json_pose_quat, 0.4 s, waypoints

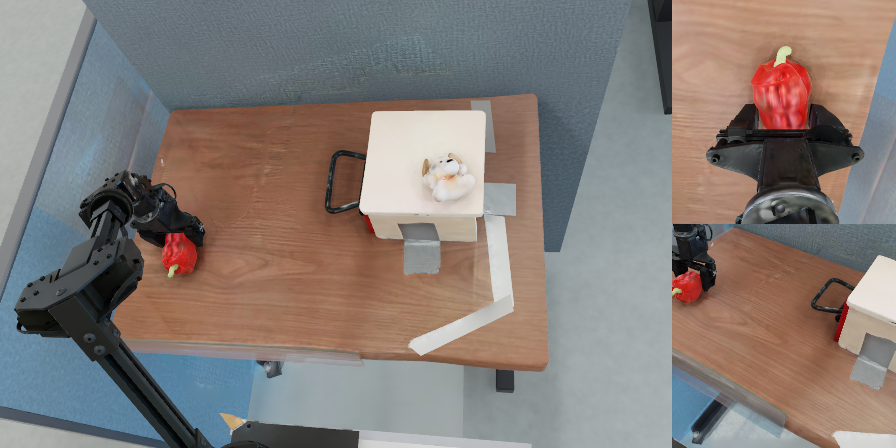R 312 214 22, -1 -1 -100, -13 99 -1, 50. Camera 22 -249 770, 39 27 -88, 19 -96 -21
{"arm": {"position": [0.312, 0.214, 0.022], "rotation": [0.004, 0.064, -0.998, 0.005], "gripper": 0.050}}

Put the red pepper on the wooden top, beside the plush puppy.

{"arm": {"position": [0.312, 0.214, 0.021], "gripper": 0.010}}
